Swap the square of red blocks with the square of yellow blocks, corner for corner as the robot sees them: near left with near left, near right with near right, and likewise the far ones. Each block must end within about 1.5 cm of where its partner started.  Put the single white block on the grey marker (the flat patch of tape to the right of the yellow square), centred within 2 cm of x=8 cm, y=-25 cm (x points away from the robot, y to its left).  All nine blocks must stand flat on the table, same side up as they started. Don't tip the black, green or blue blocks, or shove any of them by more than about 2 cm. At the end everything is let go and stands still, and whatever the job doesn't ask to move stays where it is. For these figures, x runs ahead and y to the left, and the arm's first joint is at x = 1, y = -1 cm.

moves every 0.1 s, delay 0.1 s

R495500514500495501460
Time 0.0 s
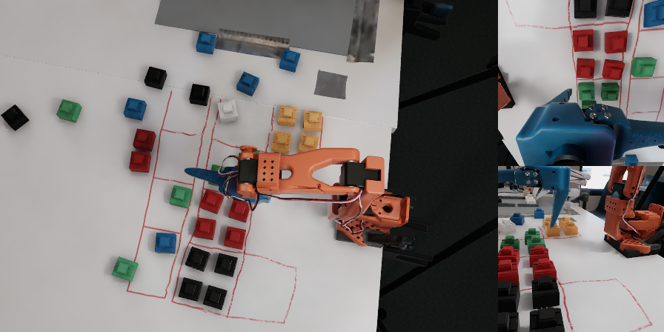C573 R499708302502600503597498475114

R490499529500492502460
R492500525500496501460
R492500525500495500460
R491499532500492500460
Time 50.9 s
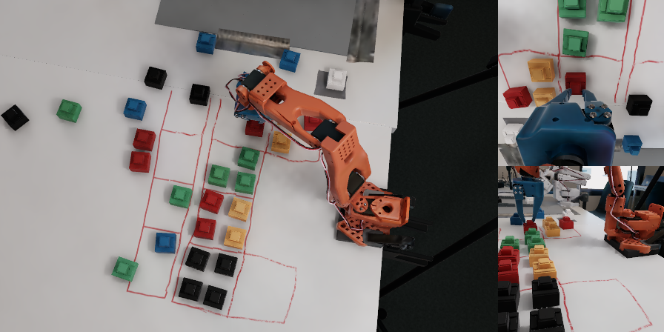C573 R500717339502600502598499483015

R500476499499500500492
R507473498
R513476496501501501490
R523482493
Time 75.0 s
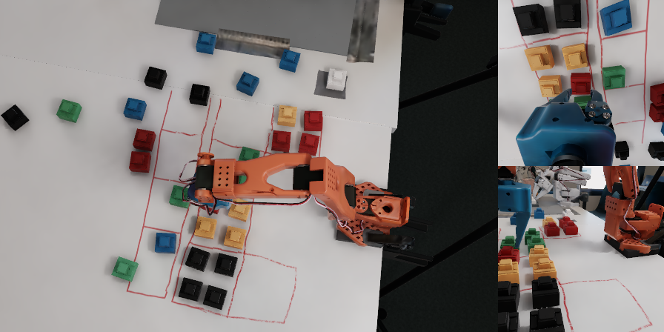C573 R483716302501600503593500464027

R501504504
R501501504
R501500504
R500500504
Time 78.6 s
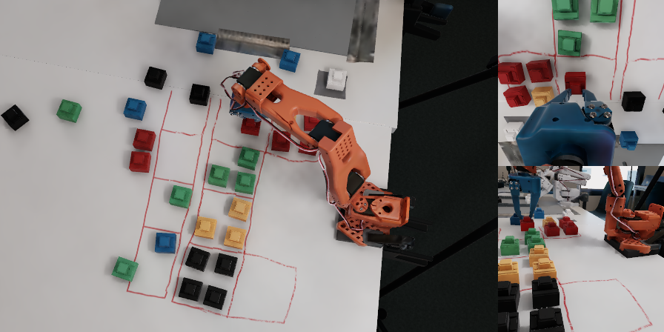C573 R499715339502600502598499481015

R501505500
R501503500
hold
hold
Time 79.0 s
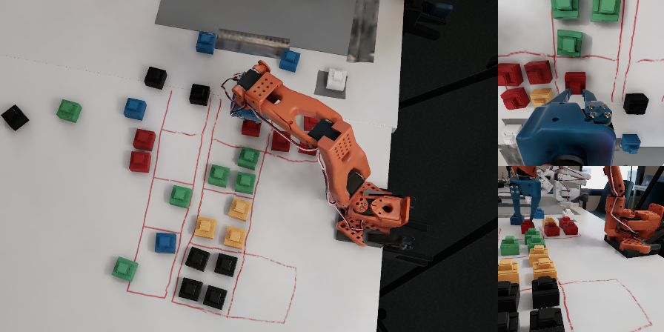C573 R499717339502600502598499481015

hold
R502500499500498500514
R503499499500499500513
R502489500500500500510
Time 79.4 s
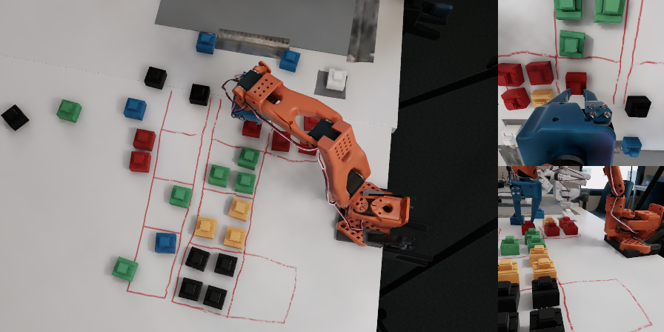C573 R500718338503600500598497482024

R501480500
R507480503
R513483507502498502500
R524491509501498501500
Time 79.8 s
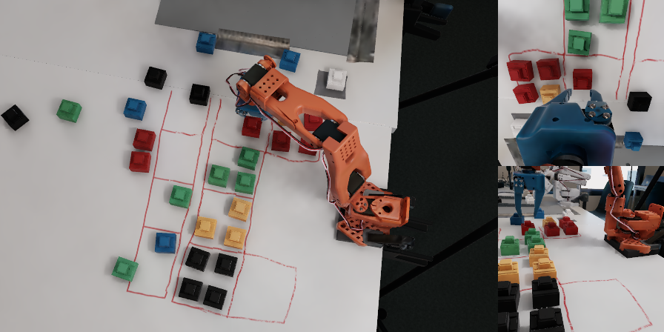C573 R503711340502600502599498483026

R529497508500498500500
R526499507
R515498505
R511502503501499501500
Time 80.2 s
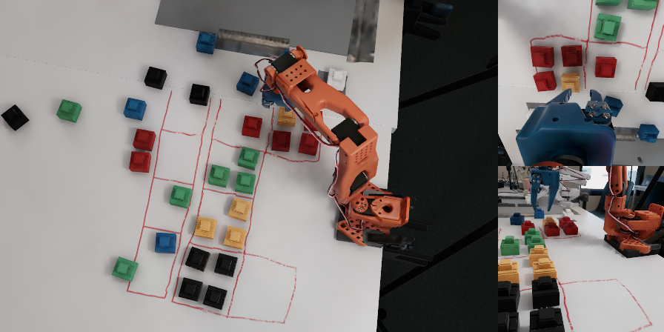C573 R513711342503600499599497484026

R511504503
R511504503
R506501502
R501503500
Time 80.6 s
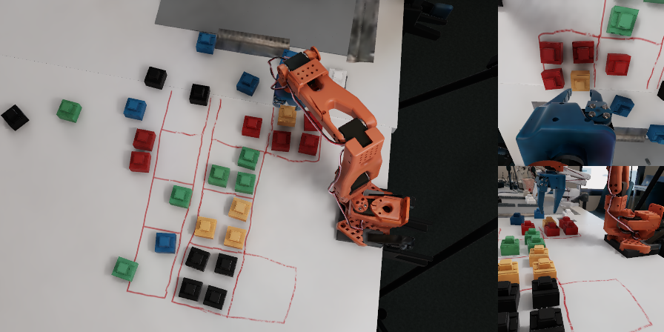C573 R517713343503600499599497485026

R499505501
R500506500
R500506500
R500507500
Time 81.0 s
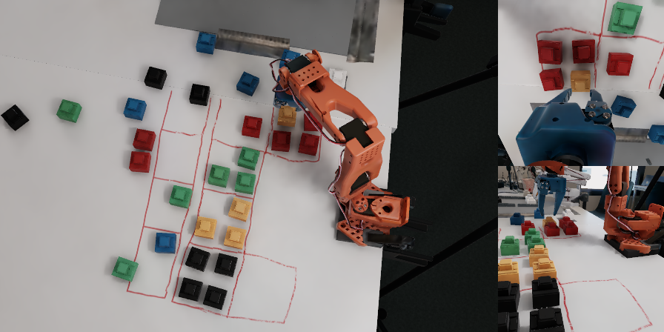C573 R517715343502600502599498485026

R500507500
R501504499
hold
hold
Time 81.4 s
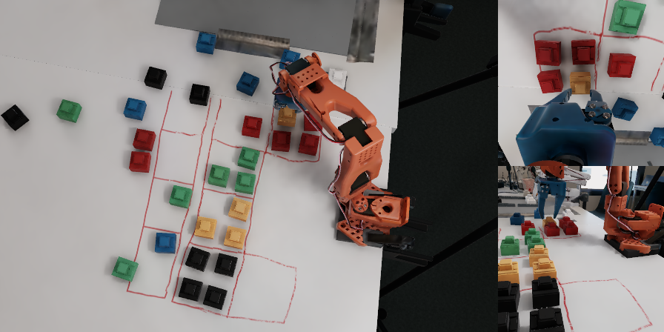C573 R517717343502600501599498485026

hold
R498500500500499500480
R497500500500499500480
R496500501500499500488
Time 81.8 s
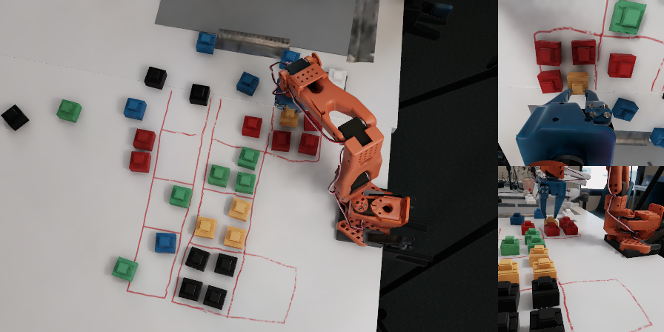C573 R517717343502600501599498486015

R495500500500499500492
R497488499499500499492
R498476499499500500492
R490473496502501501490
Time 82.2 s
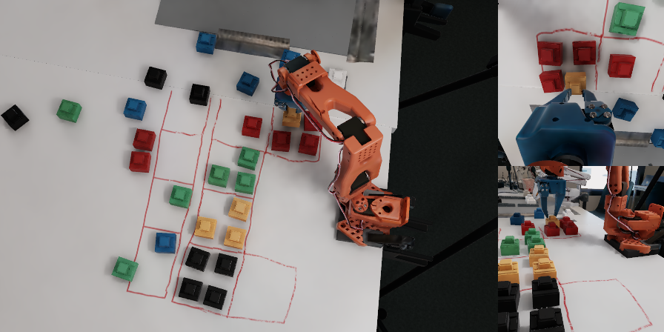C573 R517714343504600498599496486015

R485475492502502501490
R477482483502502501490
R472489478503503502490
R477493480502502501490
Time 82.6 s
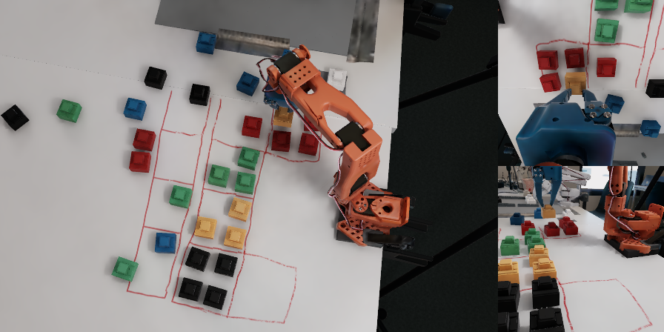C573 R510707338503600500598497479015

R479495479501502501490
R475496476501503501490
R478495479501502501490
R479497478501502501490
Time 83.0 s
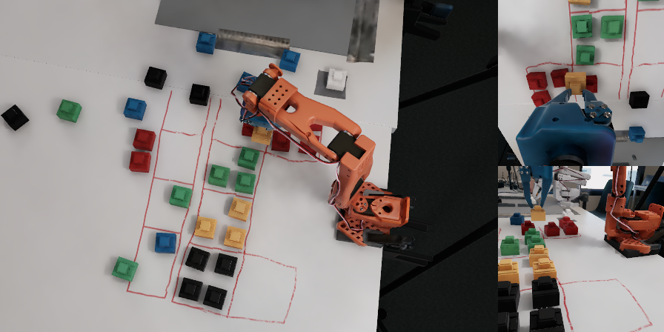C573 R502706330502600502597498474015

R477498473501503501490
R480498476500502501490
R481499476500502501490
R479500471500503501490
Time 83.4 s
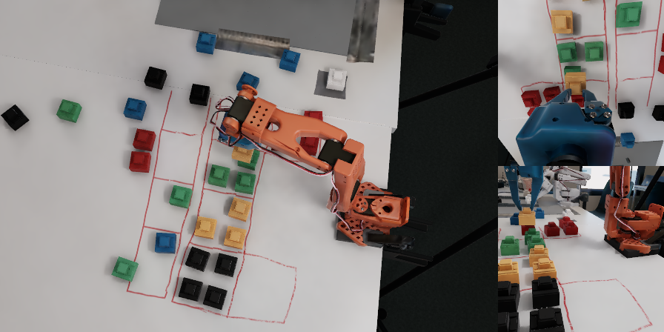C573 R494706321501600502595500468015

R482499474500502502490
R483501474500502502490
R482502471500503503490
R484502473500502502490
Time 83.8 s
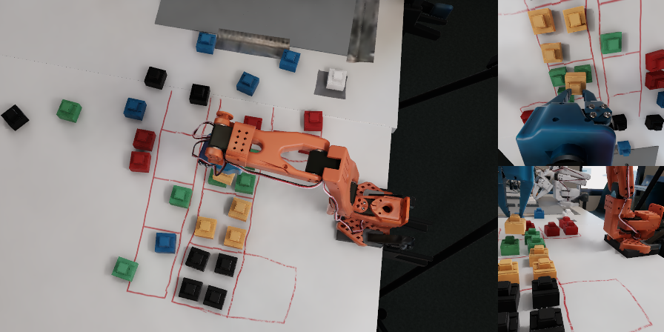C573 R486707311500600503593501463015

R488507479500501500490
R493512484500501498490
R495510488500501498490
R495509493
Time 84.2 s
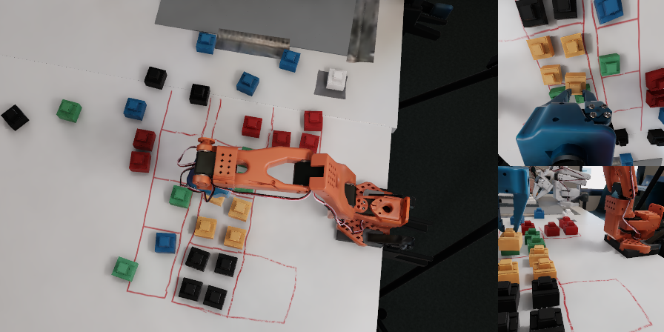C573 R483711305503600502592499461015

R497509495
R499509496
R500508496
R500507496
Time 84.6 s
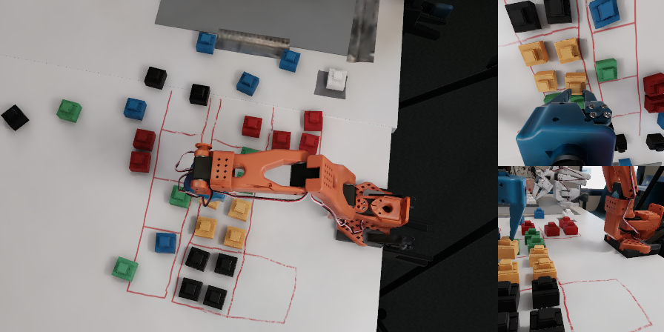C573 R482714305500600503592501461015

R501508496
R500508496
R500506496
R500503496
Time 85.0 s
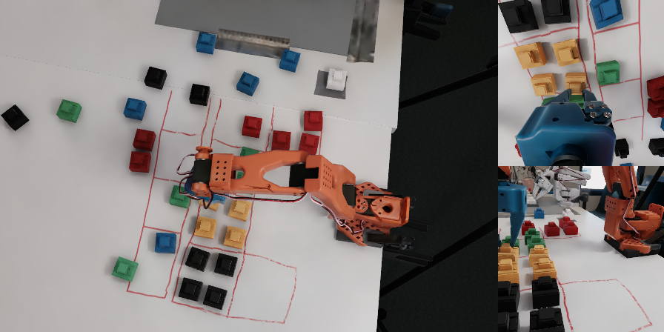C573 R482717305500600503592501461015

R500501496
R500500496
R500500497
R500500496
R500500496
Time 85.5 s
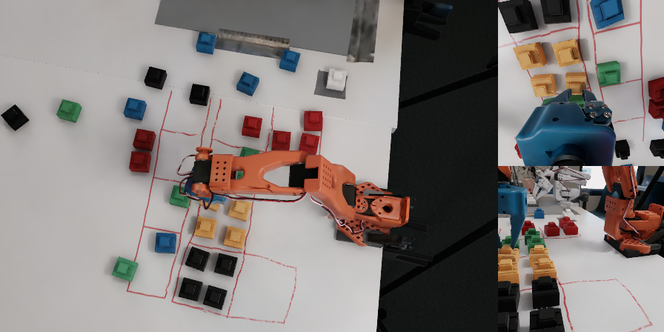C573 R482717305500600503592501460015

R500500497
hold
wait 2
R501499499500500500514
R504498498500500500513
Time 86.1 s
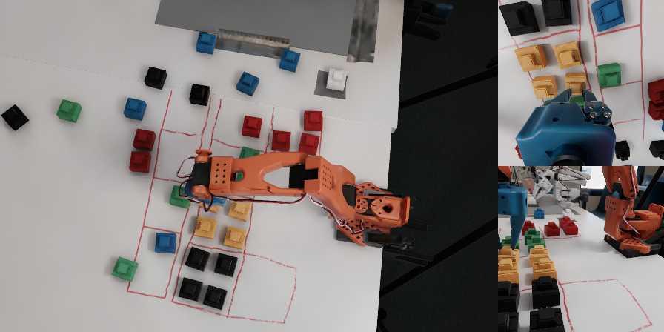C573 R482717304500600503592501461016

R503490499500500500511
R500481500
R501481508500499501500
R503483515500497502500
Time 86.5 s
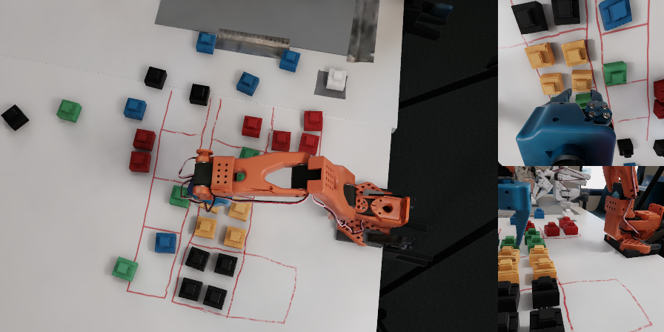C573 R484714303504600502592498462027

R508488526500496501500
R512491535500496501500
R514494535500496500500
R516496534500496500500
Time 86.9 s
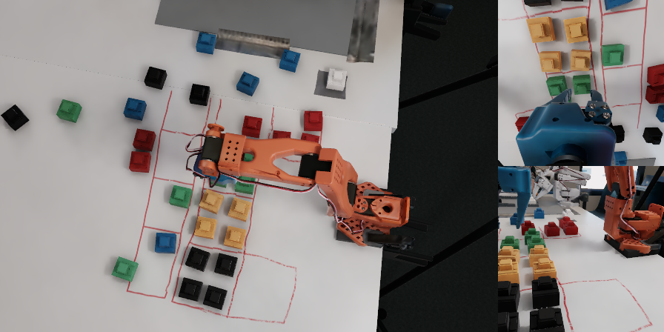C573 R487710314502600502596499470027

R517497535500497500500
R517498533500497500500
R519501532500496500500
R519502531500496500500
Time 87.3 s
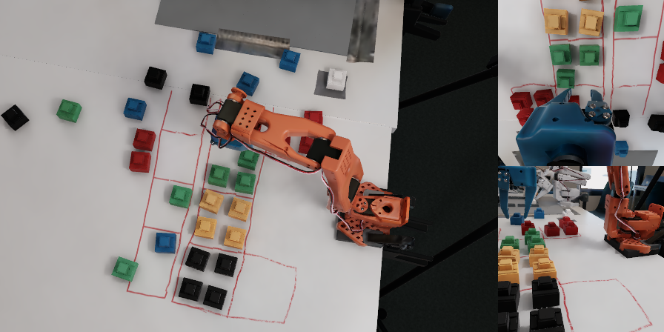C573 R494710326503600501597497478027

R516502528500497501500
R511502520
R509504516500499501500
R509506514
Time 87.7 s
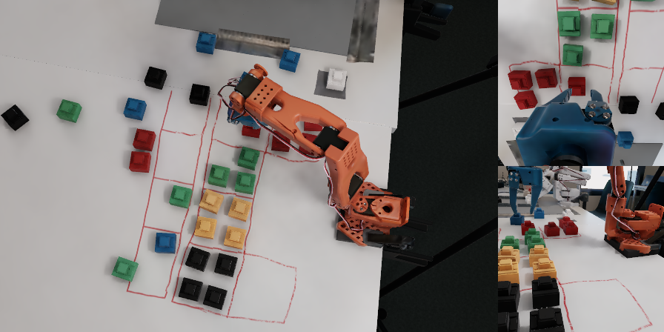C573 R499711335502600502598499482027

R509507512500499500500
R506504508
R504505504
R502507503
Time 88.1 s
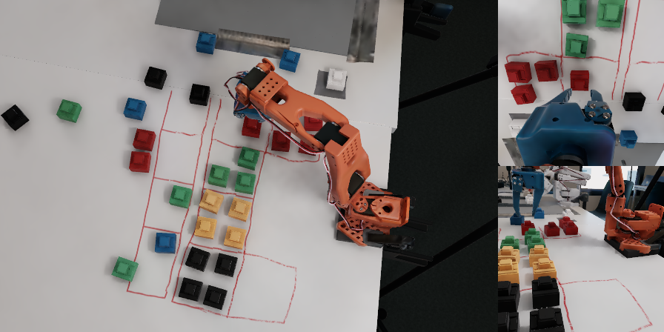C573 R500713337501600502599499483027

R503508503
R503508502
R503508502
R503507502
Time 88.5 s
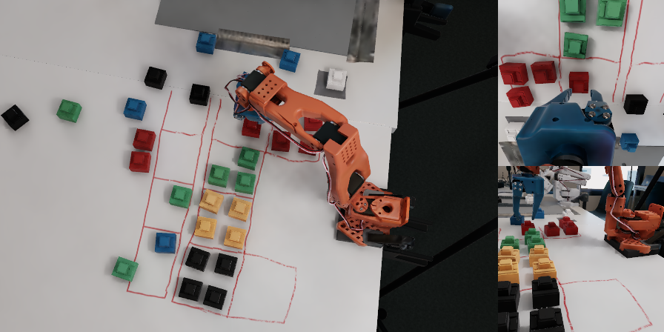C573 R500716337501600502599499483027

R503504502
R503502502
R502501503
R503501503
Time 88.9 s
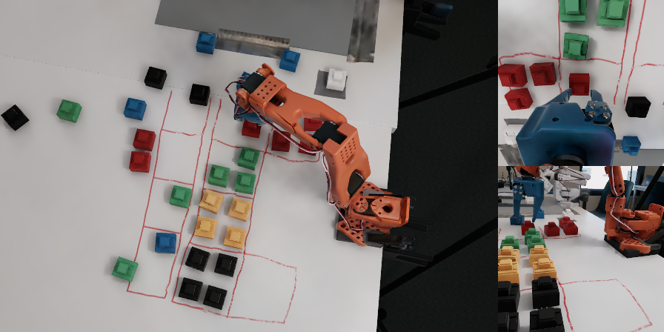C573 R500717337502600502599499483027

R502501503
R502500503
R502500501
hold
hold
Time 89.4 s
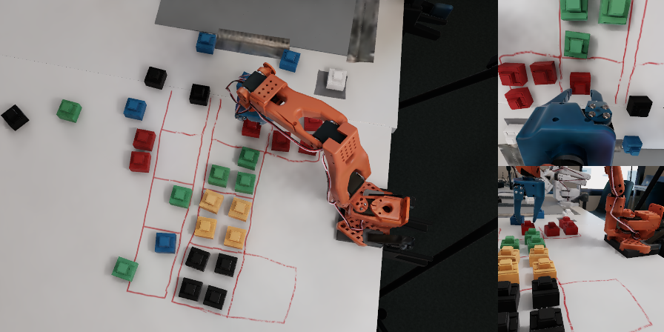C573 R501717338502600502599498483027

hold
hold
R498500501500500500479
R497501501500500500479
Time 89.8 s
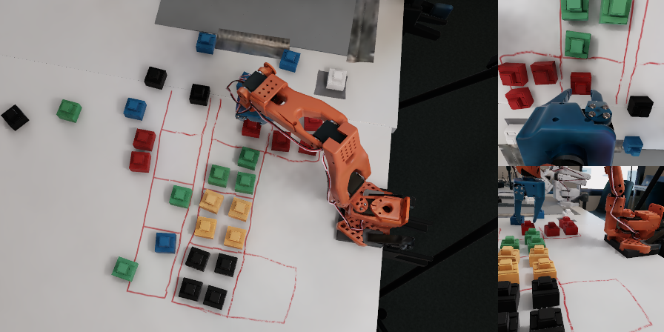C573 R501717338502600501599498483019

R497501501500500500488
R496500500500500500492
R498488500499500499492
R499475500500500500492
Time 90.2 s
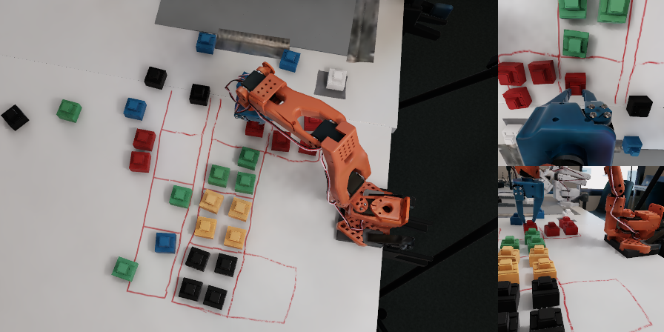C573 R501716338503600501598497483015

R506473503
R513476506501499501490
R523485510
R528493511501499501490
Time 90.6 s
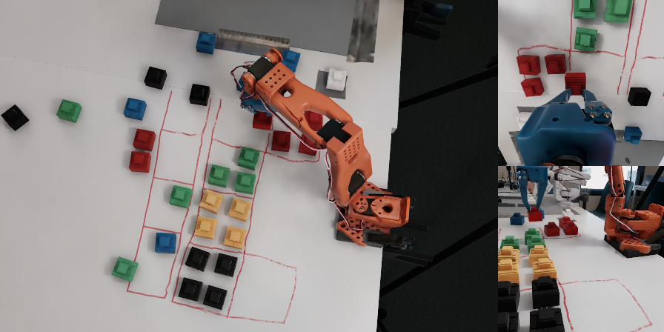C573 R506708340503600501599498485015

R522498507
R514505505501500501490
R512511504
R512511503500500500490
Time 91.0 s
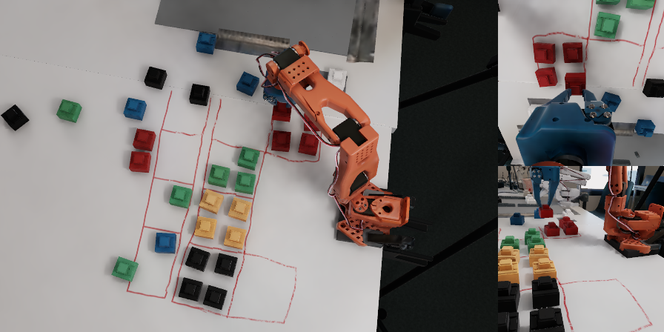C573 R514710343503600500599497486015

R506509502
R502509501
R500508500
R500507500
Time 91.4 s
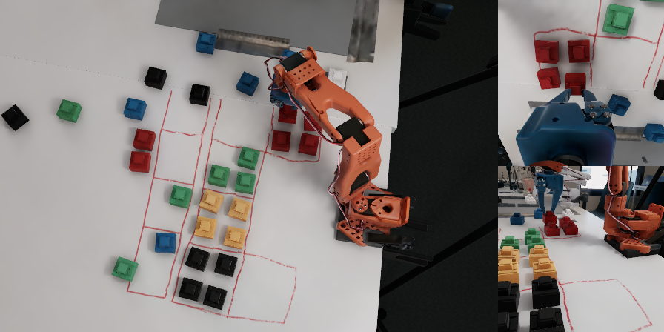C573 R515714343502600501599498486015

R500507500
R501507499
R501508499
R501505500
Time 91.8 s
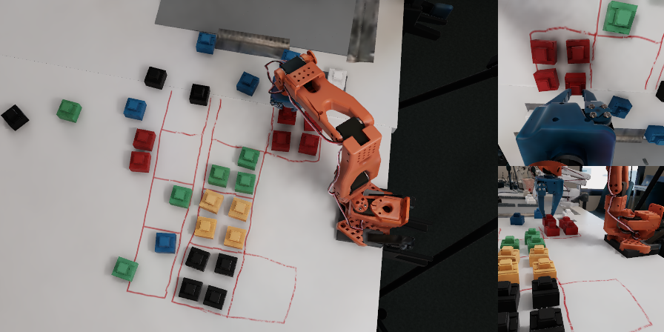C573 R515716344501600502599499486015

R501502500
hold
hold
hold
R502500499499500499521
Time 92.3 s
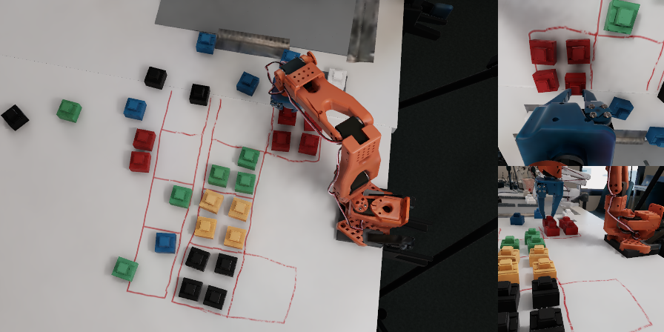C573 R515717344502600502599499486015

R504499499499499499521
R504490499499500500517
R502480499
R500469507502500501500
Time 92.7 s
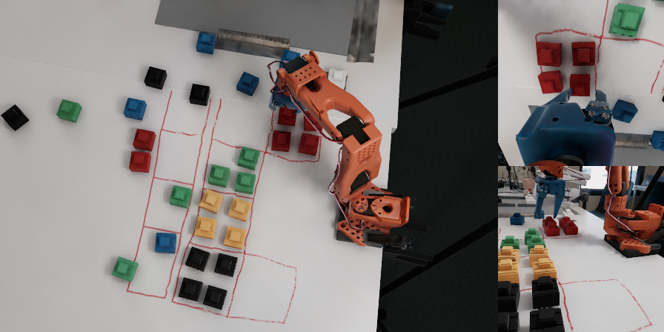C573 R517715342504600498599495486034

R500462514504500502500
R500477510503500502500
R500494503
hold
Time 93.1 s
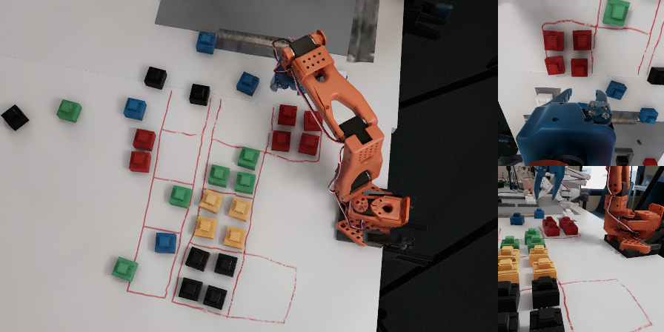C573 R517705346501600502599499487034

hold
hold
hold
hold
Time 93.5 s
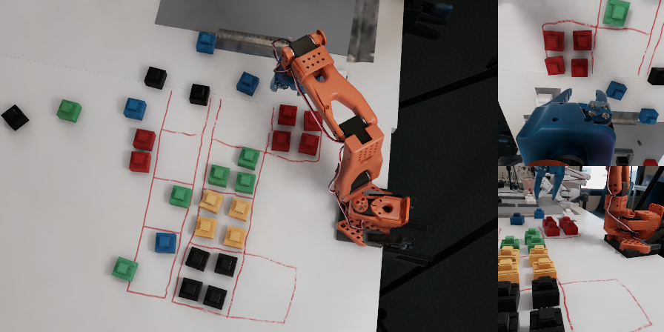C573 R517705346501600502599499487034

hold
hold
hold
hold
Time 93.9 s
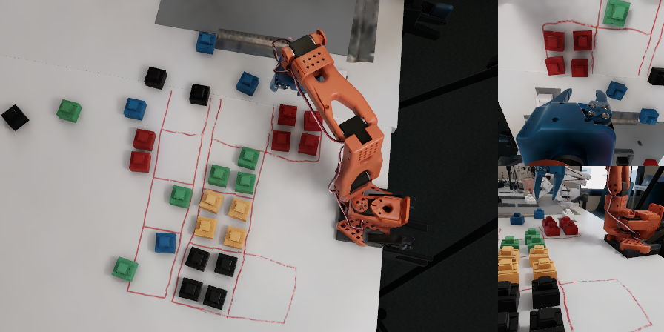C573 R517705346501600502599499487034

hold
hold
hold
hold
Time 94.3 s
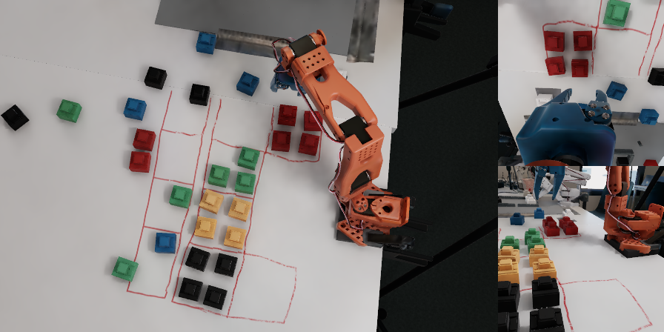C573 R517705346501600502599499487034

done
